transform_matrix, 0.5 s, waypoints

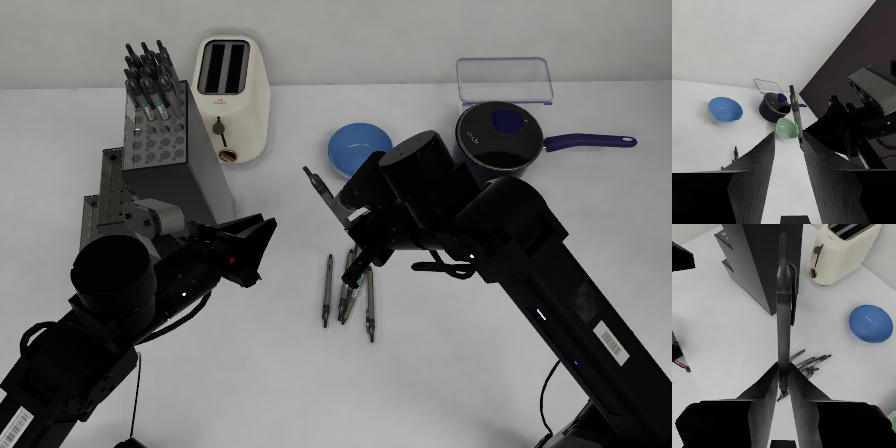R 289 -17 305, 34 54 -77, 80 -59 -6, 9. L 268 91 360, 69 -69 -24, -48 -68 56, 25. Camera 0 0 902, 44 1 -90, 0 -100 -1
right matrix: 0.493 0.802 0.338 0.289 0.599 -0.595 0.536 -0.017 0.631 -0.061 -0.774 0.305; gripper: 0.009
left matrix: 0.544 -0.482 0.687 0.268 0.267 -0.676 -0.686 0.091 0.796 0.557 -0.239 0.360; gripper: 0.025

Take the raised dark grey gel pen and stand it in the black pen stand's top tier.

right matrix: 0.500 0.797 0.339 0.290 0.586 -0.600 0.545 -0.015 0.637 -0.074 -0.767 0.307; gripper: 0.000
left matrix: 0.612 -0.389 0.689 0.284 0.377 -0.622 -0.686 0.039 0.695 0.680 -0.234 0.335; gripper: 0.026
